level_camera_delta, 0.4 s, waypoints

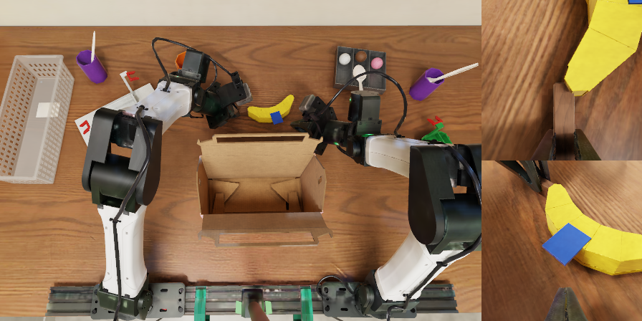R 144 739 351, -74 53 41, 49 1 87, 0. L -10 769 403, 61 77 18, 29 -2 -96, 12. Camera 788, 1 94 33, 100 -1 0

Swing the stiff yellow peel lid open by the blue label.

R475529509498501499500 L499501500501499500488
